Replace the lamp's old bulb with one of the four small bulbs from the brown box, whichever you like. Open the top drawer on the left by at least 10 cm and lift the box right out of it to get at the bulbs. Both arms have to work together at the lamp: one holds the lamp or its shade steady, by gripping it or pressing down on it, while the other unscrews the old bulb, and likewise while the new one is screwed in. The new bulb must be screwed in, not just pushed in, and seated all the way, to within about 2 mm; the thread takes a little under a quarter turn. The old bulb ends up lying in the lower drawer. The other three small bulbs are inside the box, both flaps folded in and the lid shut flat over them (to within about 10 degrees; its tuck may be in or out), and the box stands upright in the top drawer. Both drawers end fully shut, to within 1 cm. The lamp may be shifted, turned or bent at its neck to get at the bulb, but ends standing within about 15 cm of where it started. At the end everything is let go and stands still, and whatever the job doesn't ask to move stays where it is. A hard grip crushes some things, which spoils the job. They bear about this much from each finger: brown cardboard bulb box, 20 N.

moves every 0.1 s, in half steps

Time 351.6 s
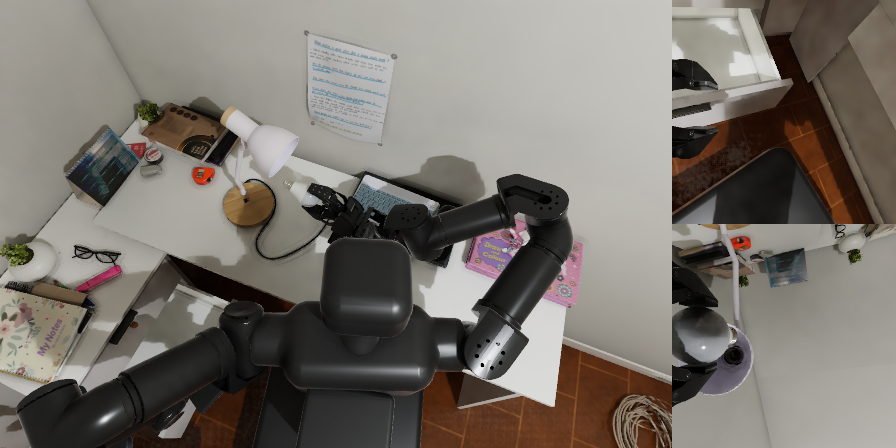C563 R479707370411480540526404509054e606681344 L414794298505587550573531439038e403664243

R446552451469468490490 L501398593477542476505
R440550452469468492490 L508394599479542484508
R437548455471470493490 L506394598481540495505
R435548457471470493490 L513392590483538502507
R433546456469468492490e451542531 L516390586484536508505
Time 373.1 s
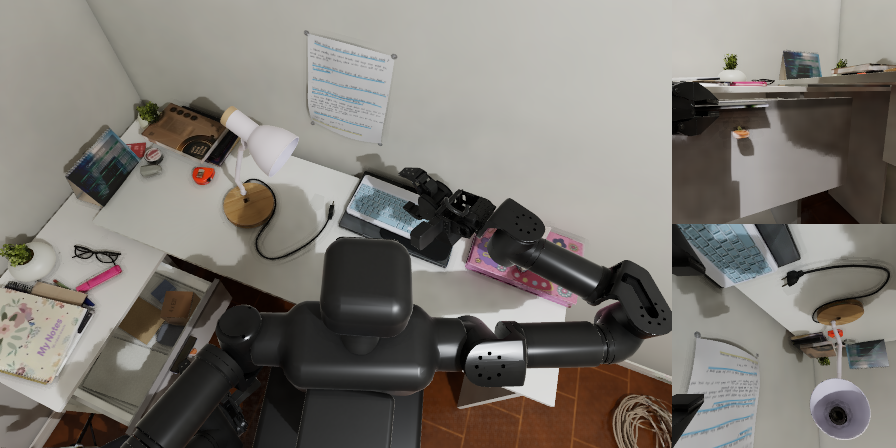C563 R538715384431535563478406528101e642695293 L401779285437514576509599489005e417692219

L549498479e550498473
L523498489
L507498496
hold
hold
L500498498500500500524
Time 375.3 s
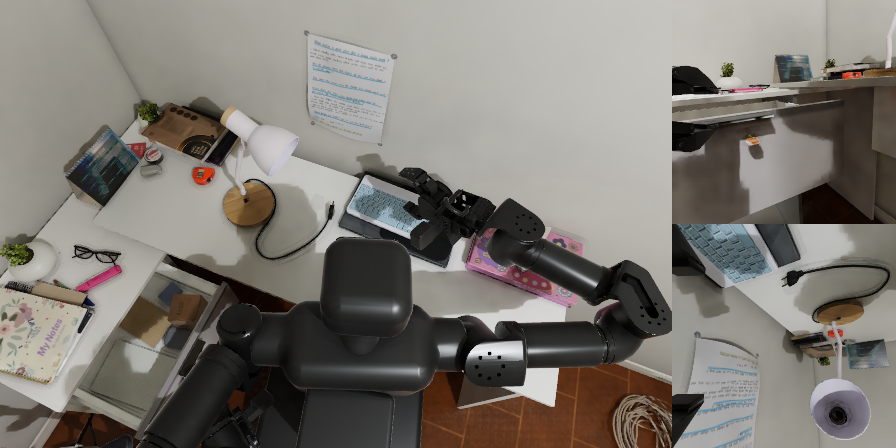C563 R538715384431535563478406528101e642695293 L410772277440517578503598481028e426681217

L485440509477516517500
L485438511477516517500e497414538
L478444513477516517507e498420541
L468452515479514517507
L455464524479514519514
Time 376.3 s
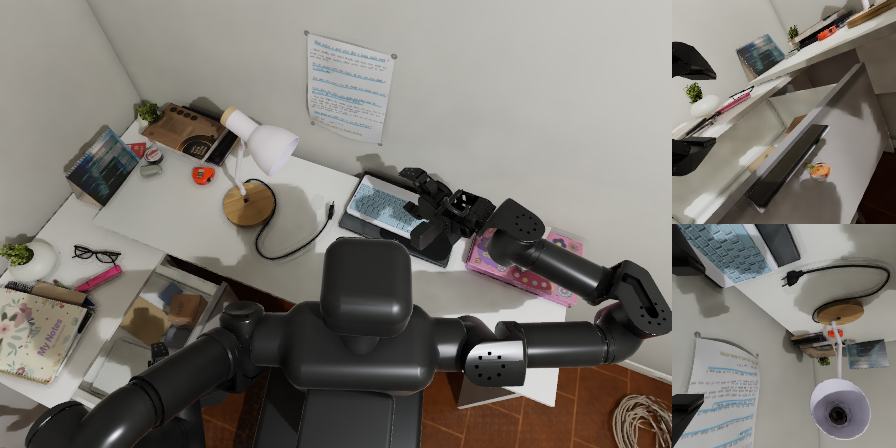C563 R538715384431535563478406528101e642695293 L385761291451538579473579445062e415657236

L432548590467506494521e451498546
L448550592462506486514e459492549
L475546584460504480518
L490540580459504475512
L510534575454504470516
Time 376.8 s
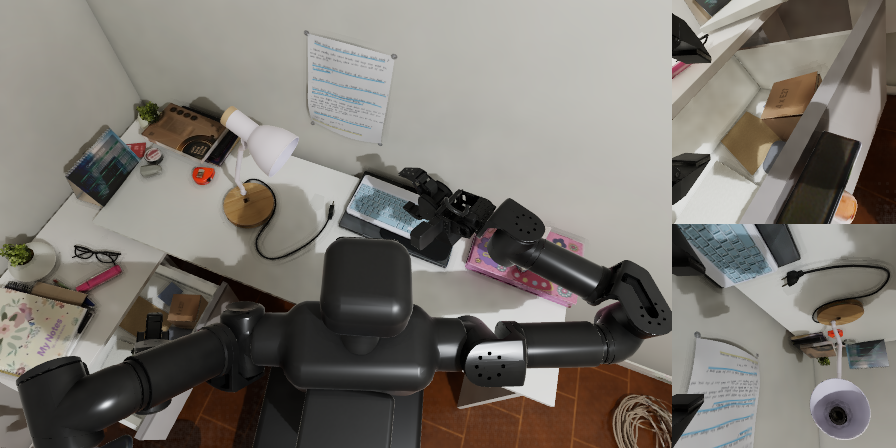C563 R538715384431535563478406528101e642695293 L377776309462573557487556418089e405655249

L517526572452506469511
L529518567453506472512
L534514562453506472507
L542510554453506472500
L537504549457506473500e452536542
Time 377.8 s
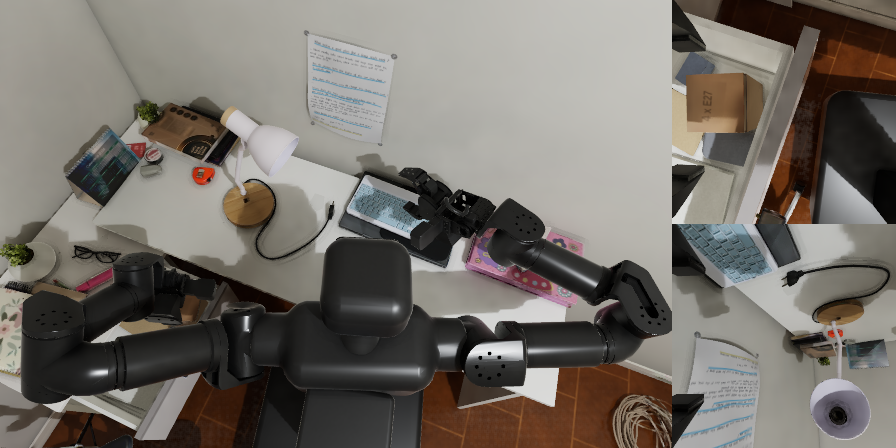C563 R538715384431535563478406528101e642695293 L392783325499600501494501400103e391663267

hold
hold
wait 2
L494512500498498500500
L489522503
L479538503500496502495
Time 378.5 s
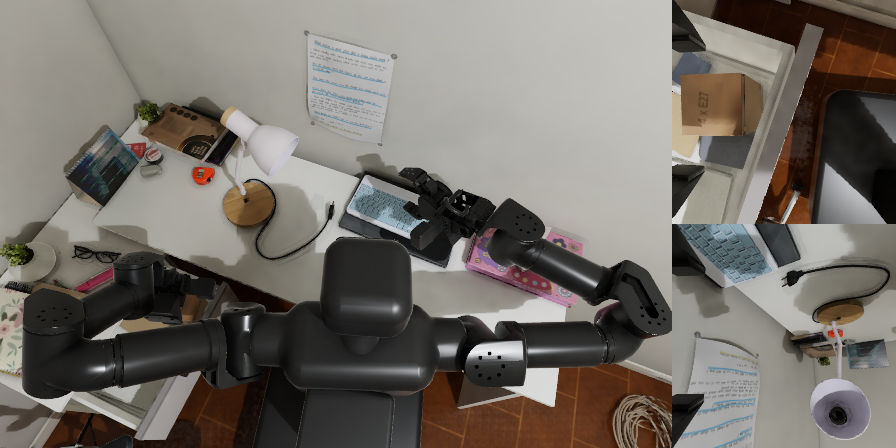C563 R538715384431535563478406528101e642695293 L391786326500600500494500400102e389665269

L472548505500494502495
L477552502498494500494
L479550503
L486546499
L492544498
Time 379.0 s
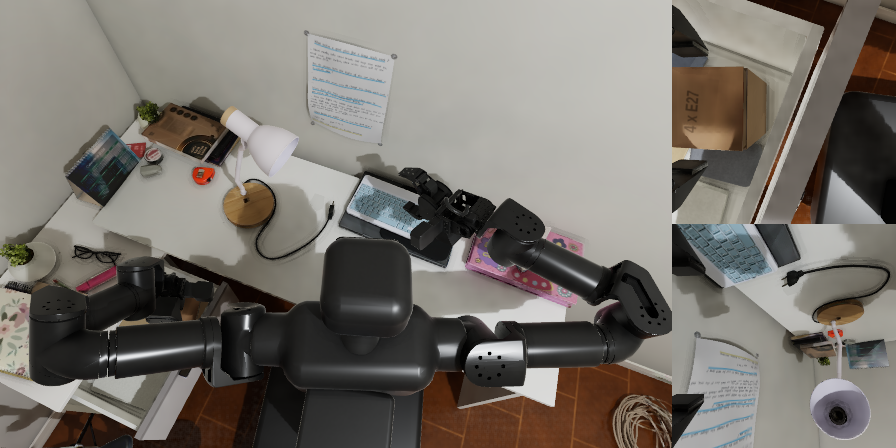C563 R538715384431535563478406528101e642695293 L387798327500600500497500400096e384673275

L496538499
L496530499
L496516499
L497506497
hold
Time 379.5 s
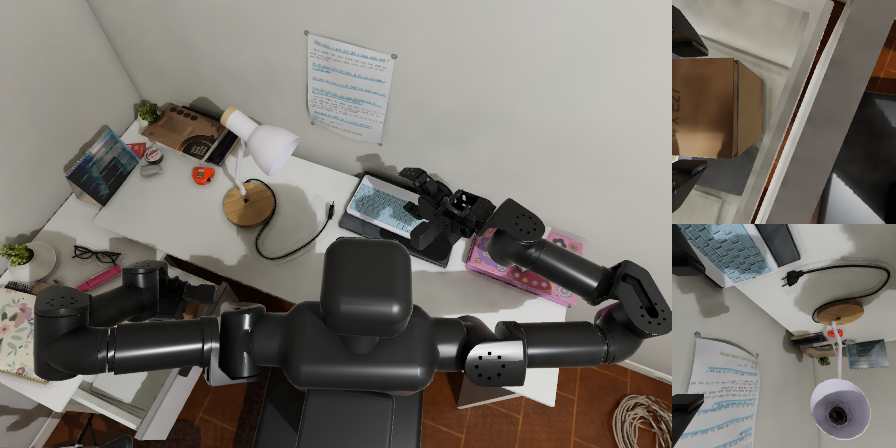C563 R538715384431535563478406528101e642695293 L387803327500600499497499400096e382677277

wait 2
L498500500500500502495
L498500500500500502495
L502500500500500500491
L502500500500500500491
L502500500500500500491
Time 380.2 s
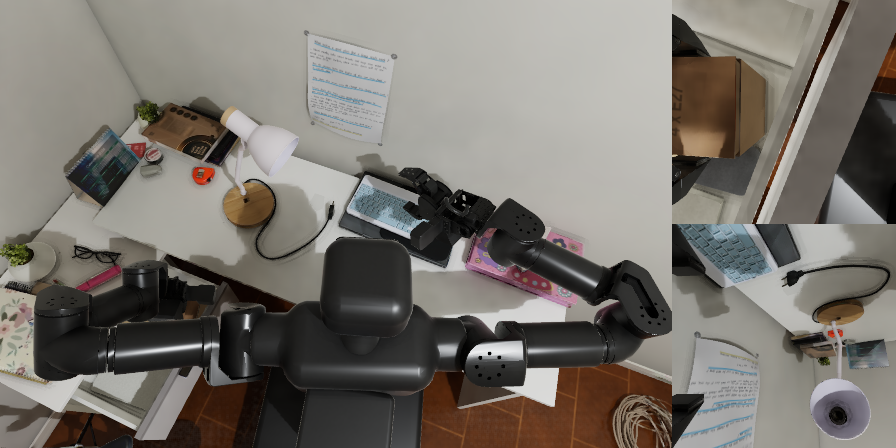C563 R538715384431535563478406528101e642695293 L386803327499600499497499400086e382677277

L502500500500500500491
L500500500500500500491
L500500500500500500491
L500500500500500500491
L500500500500500500495
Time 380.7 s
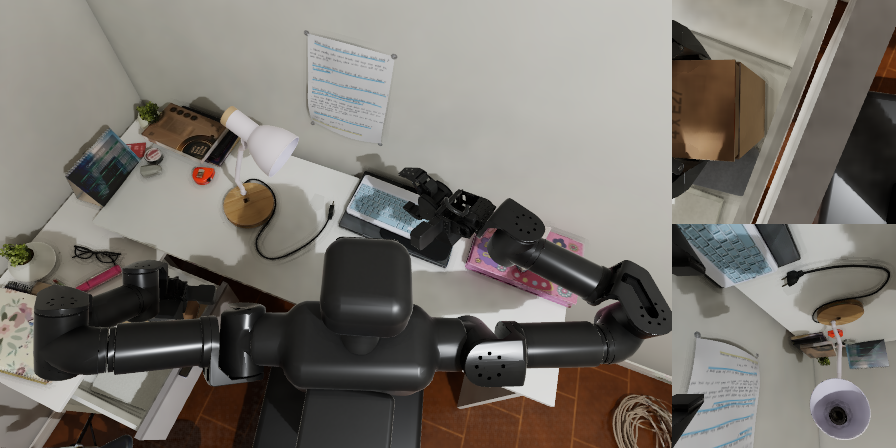C563 R538715384431535563478406528101e642695293 L386803327499600499497499400081e382677277

L500500500500500500495
L500500500500500500495
L500500500500500500506
hold
hold
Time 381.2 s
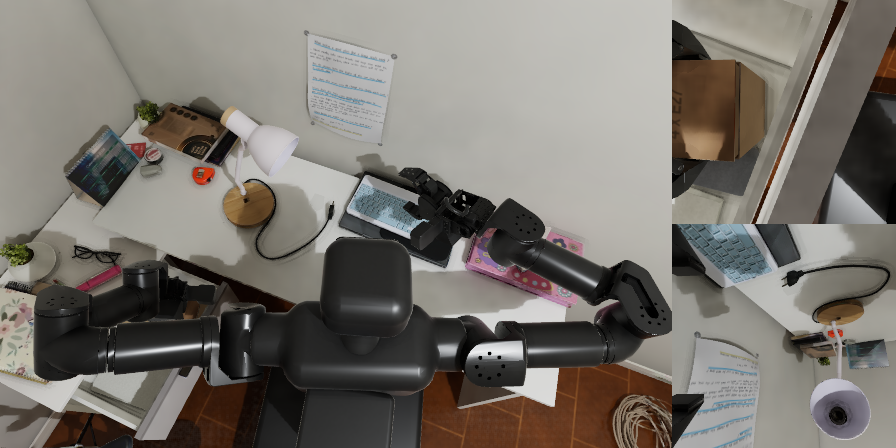C563 R538715384431535563478406528101e642695293 L386803327499600499497499400081e383676276

L500482500
L499466498
L499436498
L499414498
L498394500504498501500
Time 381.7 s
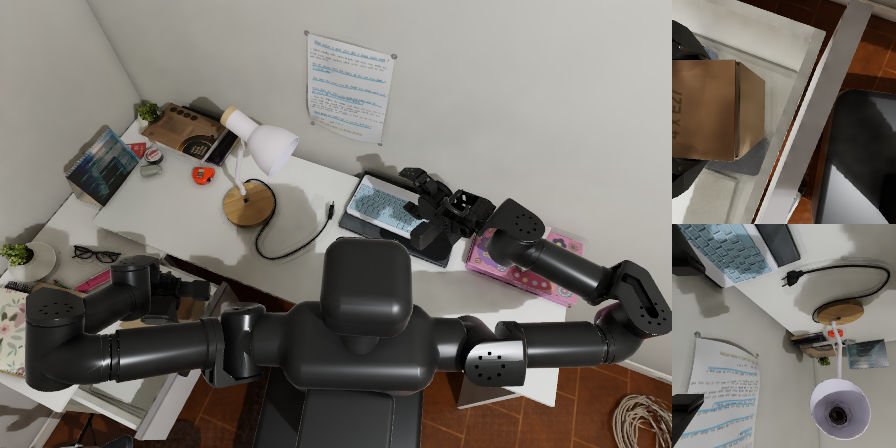C563 R538715384431535563478406528101e642695293 L386789325499600499498499400081e388667270

L500386500506496501500
L504384499508492502500
L506388500509490504500e559460422
L519398507517492498500e557480413
L533404516525494490500
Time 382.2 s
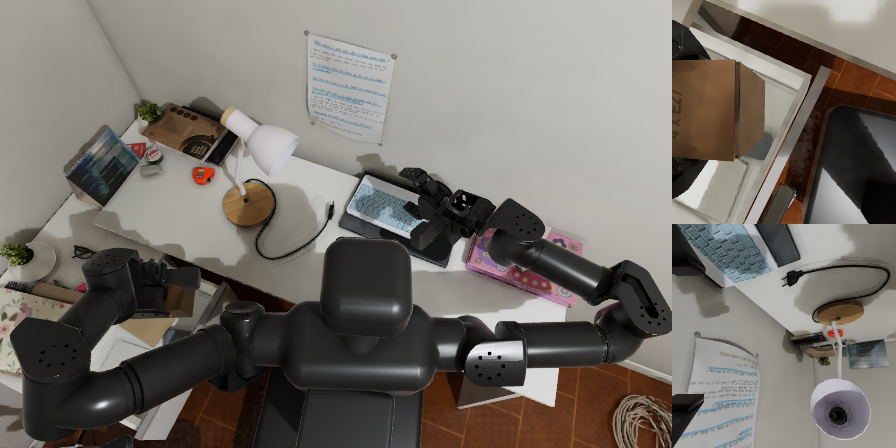C563 R538715384431535563478406528101e642695293 L388762325500600508505508400081e402657252

L553412528537498476500
L569418538547500468500
L580434545550502463500
L585446546551504461500
L595456548551506461500e500578444
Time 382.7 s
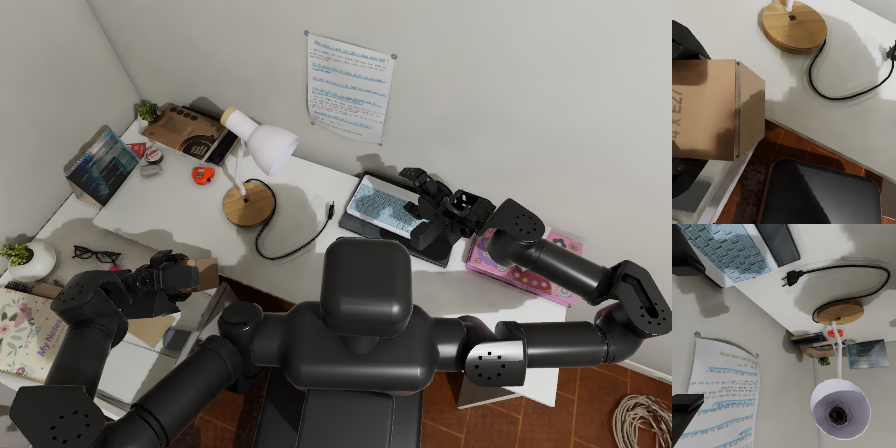C563 R538715384431535563478406528101e642695293 L407745335528584546512544411081e410665235

L598462551551508461500e491586454
L607466558551510461500
L612470557551510461500
L619474559549510463500
L621476559546510464500
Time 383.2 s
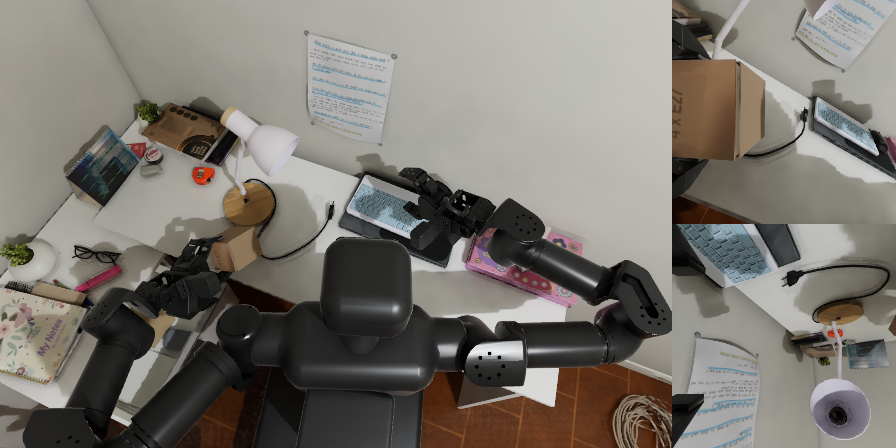C563 R538715384431535563478406528101e642695293 L434737350554543572525574437081e402685232

L621478561543510469500e440592543
L621480561539510475500e435590564
L623480562534510478500
L621480559532508481500
L619482559526506486500
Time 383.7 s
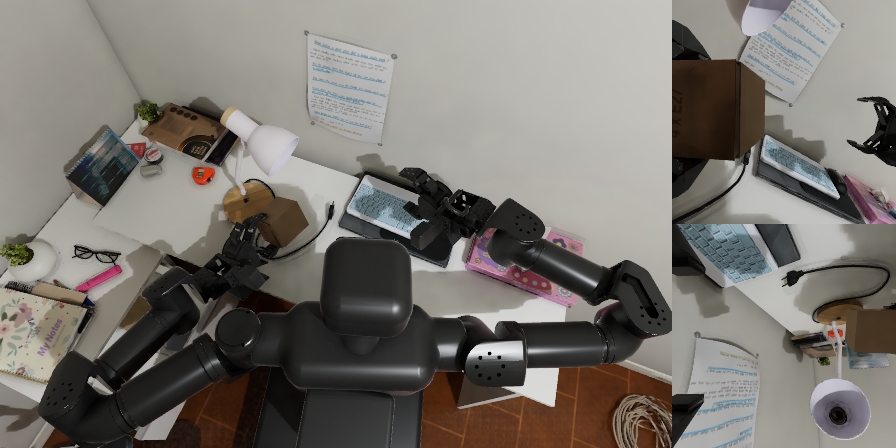C563 R538715384431535563478406528101e642695293 L463732367564508577537584461081e386703255

L621482559523506491500
L621482559519506497500
L619482559516504502500
L617480558511502507500
L619478561508502510500
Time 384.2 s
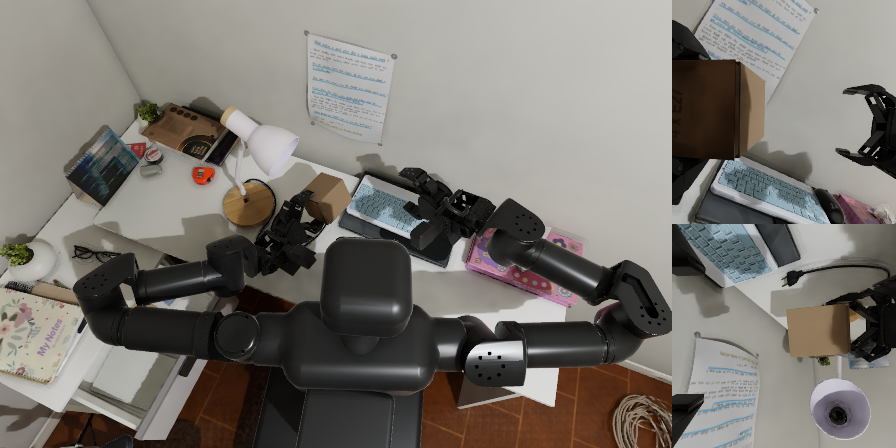C563 R538715384431535563478406528101e642695293 L493729383565498576536589471081e383705304

L616472562507500514500
L611470567506496518500
L598468560504496517500
L584468552502496515500
L556474541501494511500
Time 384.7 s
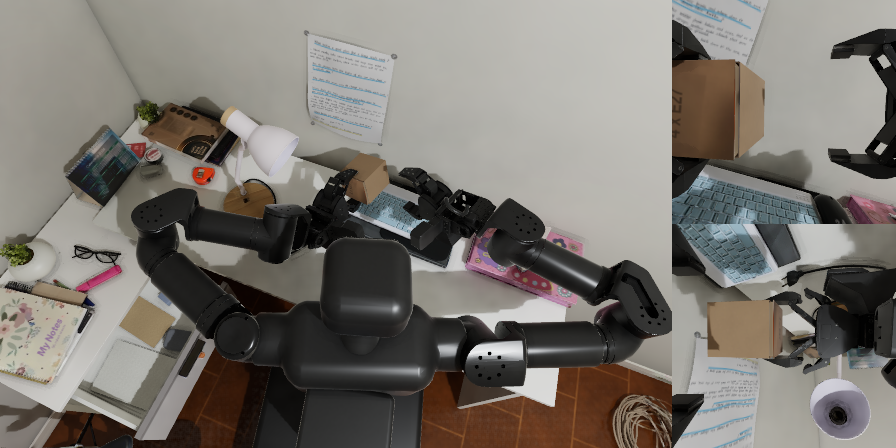C563 R538715384431535563478406528101e642695293 L517725397563508578523593472081e403697340

L538478528502496507500
L516488516
L506492508
L499496504
L500496502
L500496502
L500496502
L500498502
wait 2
R485506511
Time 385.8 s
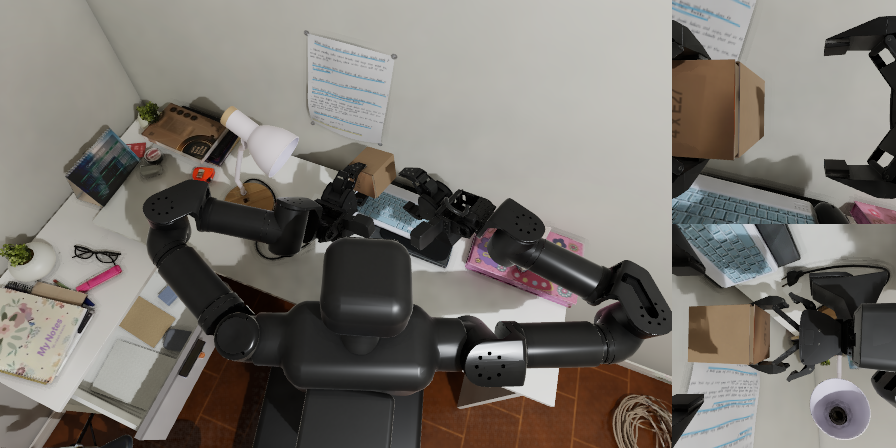C563 R537715385431535564478406527102e641694295 L521723399561509578521594473081e409695345

R470512519
R454522526500498502500
R447528532
R451532533498498500495
R455528530498496500495
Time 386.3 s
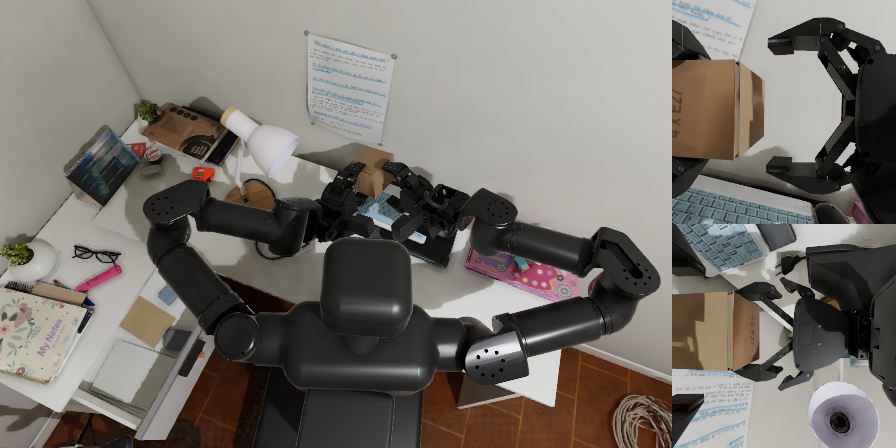C563 R527719392430533563479406527100e636686309 L521723399561509578521594473081e409695345

R464520528498498500494
R471518526
R482510514
R493506504
hold
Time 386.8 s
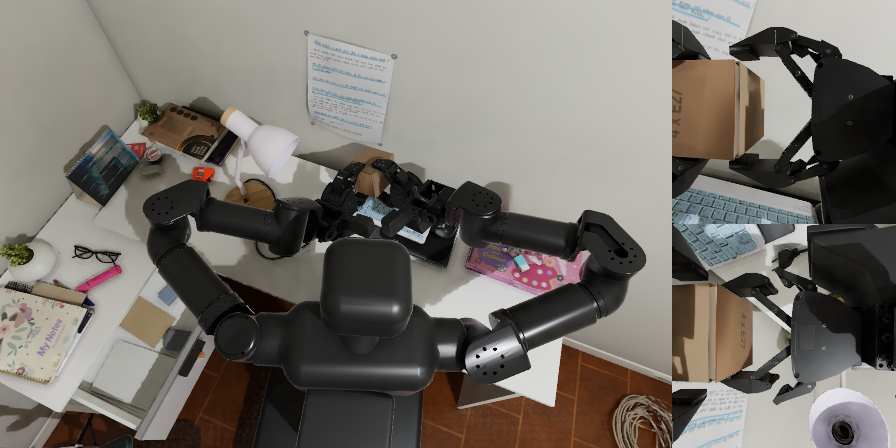C563 R522722396430534563479406527095e632684316 L521723399561509578521594473081e409695345

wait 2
R500500500500500500495
R500500500500500500495
R500500500500500500490
R500500500500500500490
R500500500500500500490
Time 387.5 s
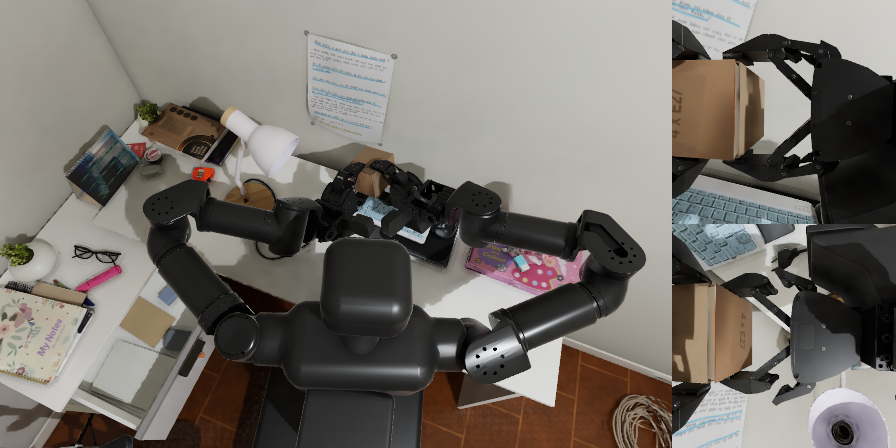C563 R522722396430534563479406527084e632684316 L521723399561509579521594473081e409695345

R500500500500500500490
R500500500502500500490
R500500500502500500490
R500498500500500500495
R500498500500500500495
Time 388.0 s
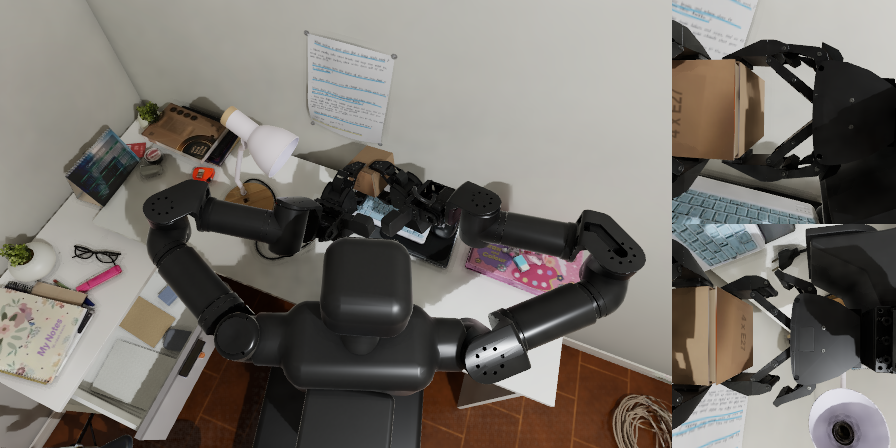C563 R522722396430534563479406527081e632684316 L521723400561508579521594474081e409695345

R500498500500500500495
R500500500500500500505
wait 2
L500500498500500500514
L500500500500500500512
L500500502500500500509
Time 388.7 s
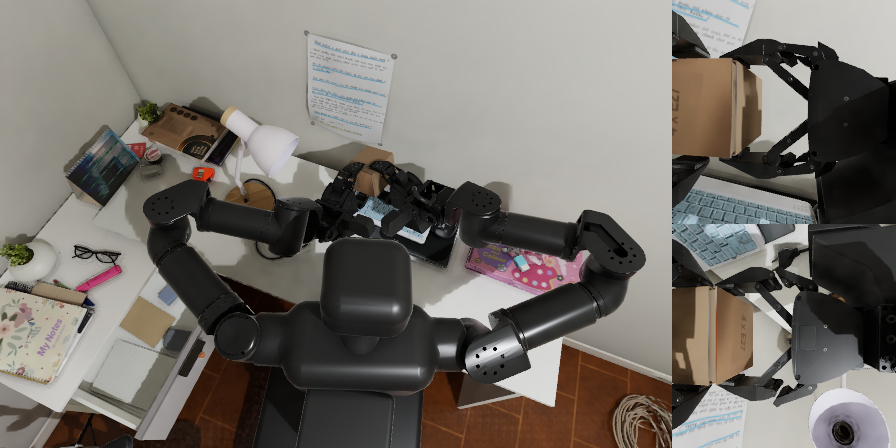C563 R522722396430534563479406527081e632684316 L521723399562508578521594473091e409695345

L497500505
L497500505
L497500503
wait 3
L492498490
L487496476
L493494469
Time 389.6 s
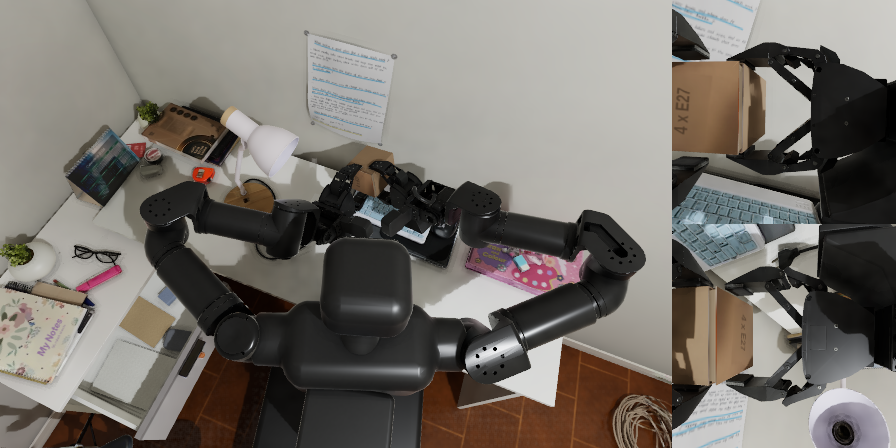C563 R522722396430534563479406527081e632684316 L519723397561509579521594473092e408695344

L500492473498500500500
L503490478
L509490480
L518490478
L525488475
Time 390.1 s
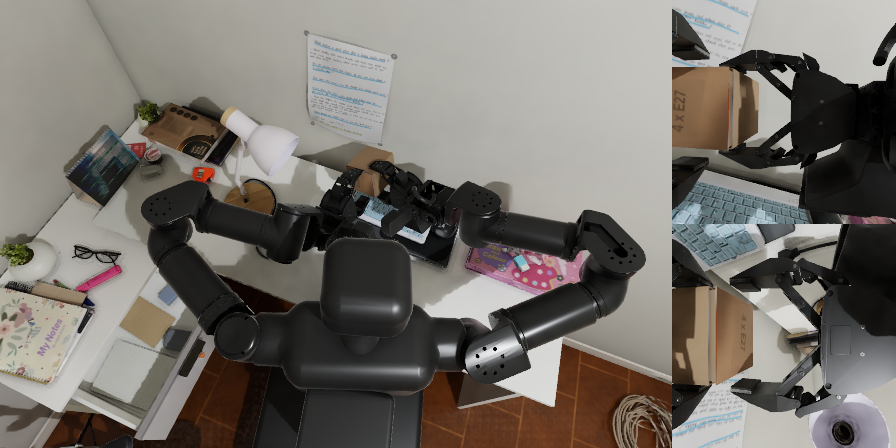C563 R522722396430534563479406527081e632684316 L521721392560509579521594473092e410695345

L529486474
L529486476
L518492486
L508494494
hold
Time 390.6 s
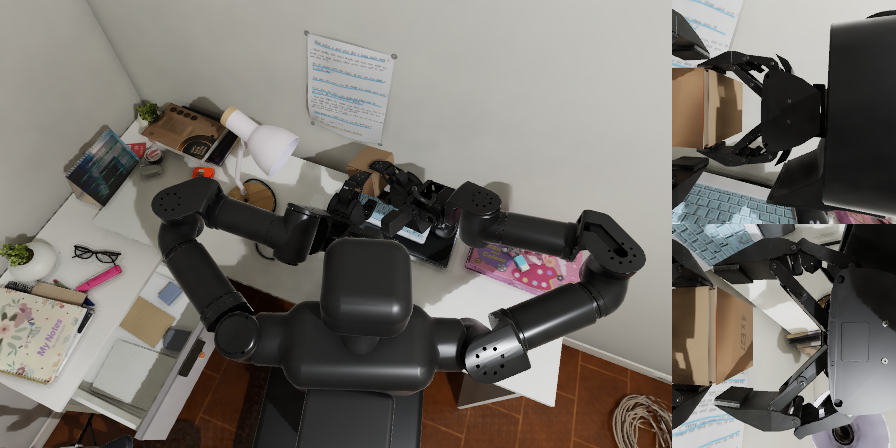C563 R522722396430534563479406527081e632684316 L525719389561509579521594473092e415695349

hold
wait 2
L500500498500500500495
L500500500500500500495
L500500500500500500494
L500500500500500500494
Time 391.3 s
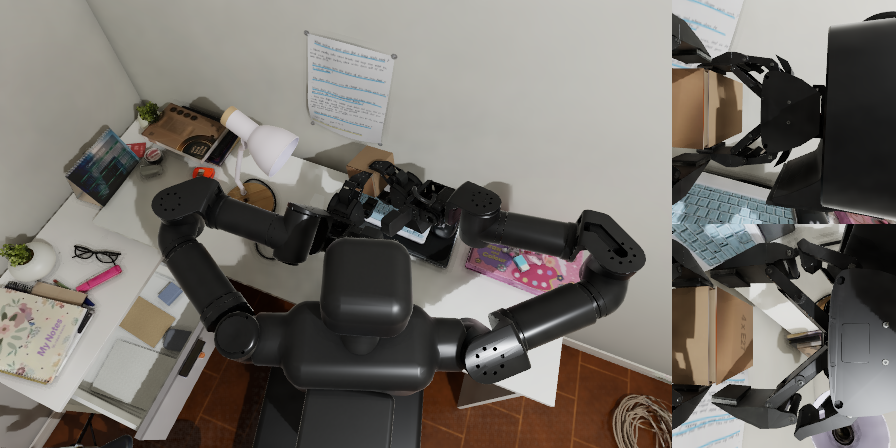C563 R522722396430534563479406527081e632684316 L525719389561509579521594473086e415695349

L500500500500500500494
L500500500500500500494
L500500500500500500494
L500500500500500500494
L500500500500500500494
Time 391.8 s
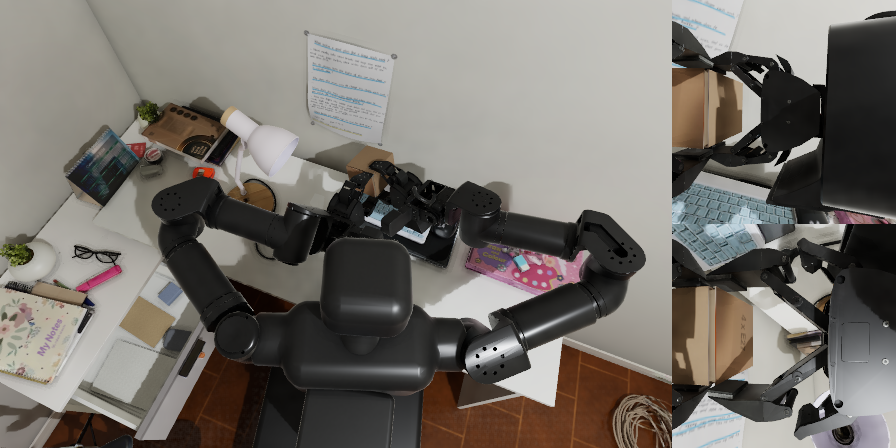C563 R522722396430534563479406527081e632684316 L525719389561509579521594473080e415695349

L500500500500500500495
L500500500500500500495
L500500500500500500507
hold
hold
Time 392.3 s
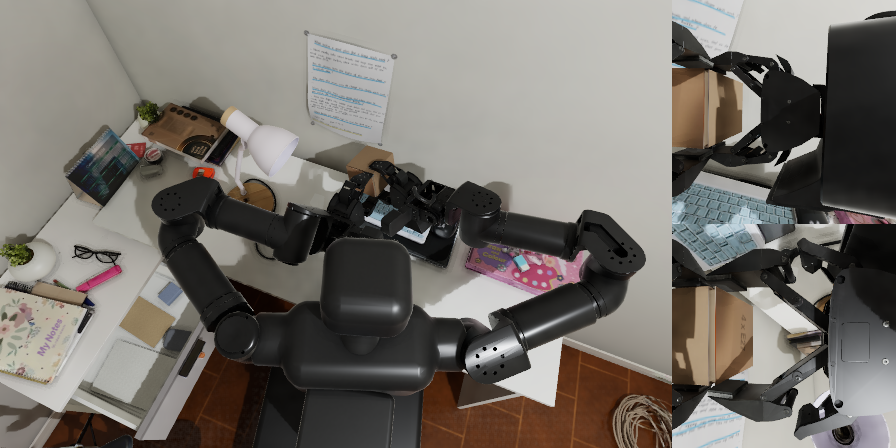C563 R522722396430534563479406527081e632684316 L525719389561509579521594473079e414695349

hold
L493500494
L484500488
L474500479
L467500477500500500508
L452504476
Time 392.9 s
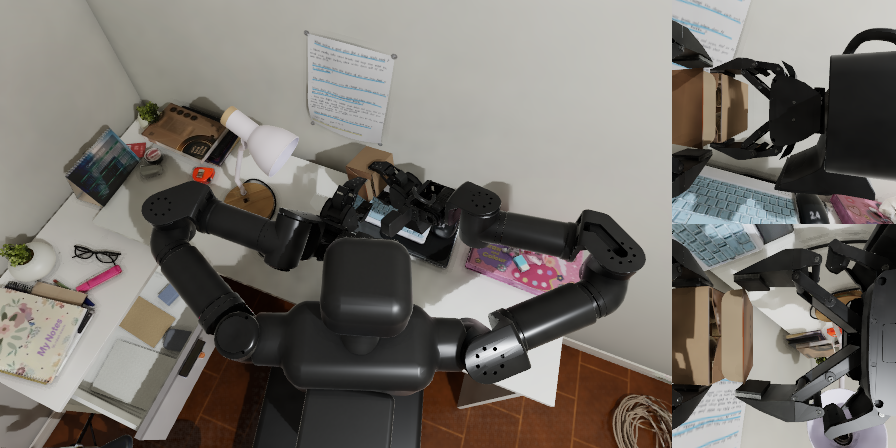C563 R522722396429534562479406527081e632684316 L521719385561509579521594472080e410695346

L442506477
L434512485
L430514493
L429518505
L430522516
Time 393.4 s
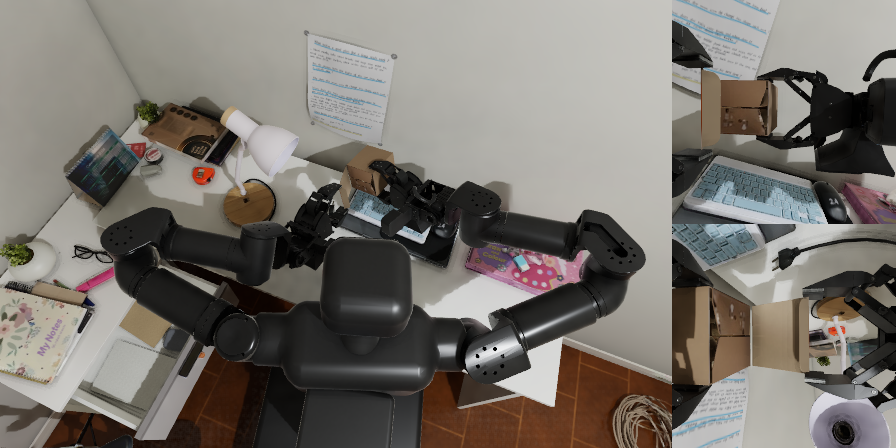C563 R522722396430534563479406527081e632684316 L503722382562509578521594473080e391697326

L435524529
L438526540
L450528553
L458528562
L472524563
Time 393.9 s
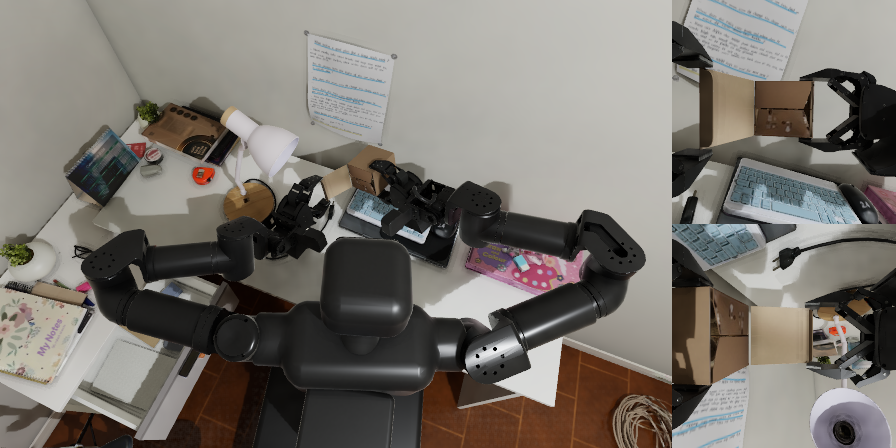C563 R522722396430534563479406527081e632684316 L492727393562509578521594473080e384701313

L479522561
L490516549
L494512540
L497506522
L498502508
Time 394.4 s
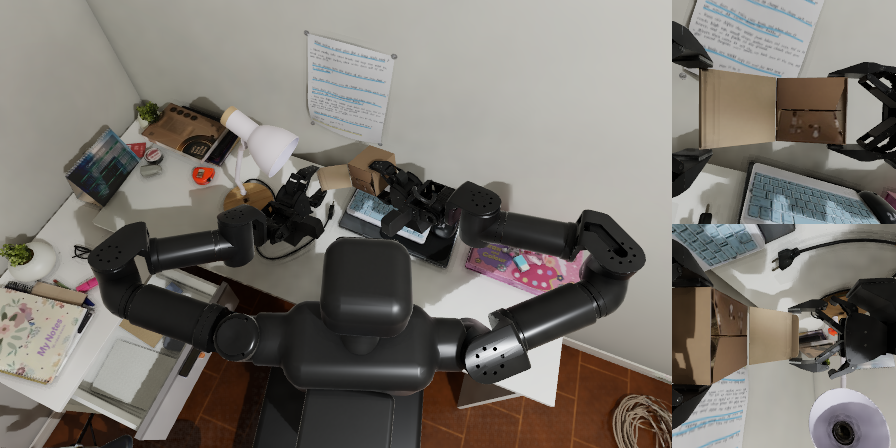C563 R522722396430534563479406527081e632684316 L490730402561509579521594473080e385701316

hold
hold
L500500502500498500514
L500500502500498500514
L500500500502500500511
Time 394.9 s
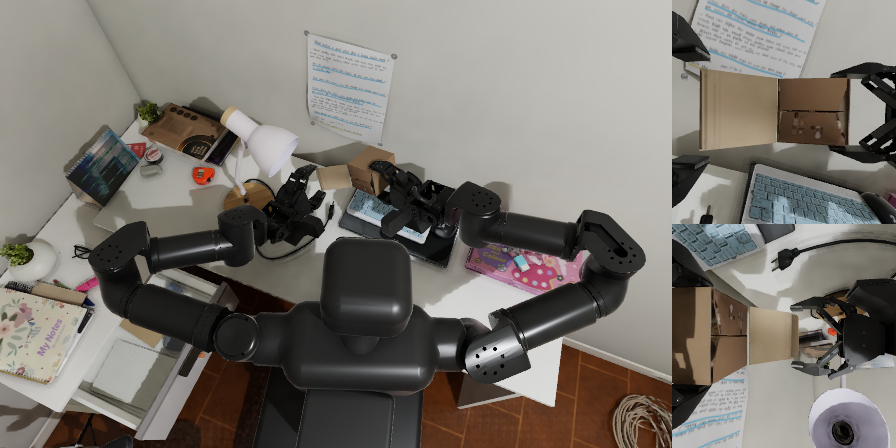C563 R522722396430534563479406527081e632684316 L490730403560509579521594473090e385701316

hold
hold
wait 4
L491498487
L481496477
L478496464497500497500
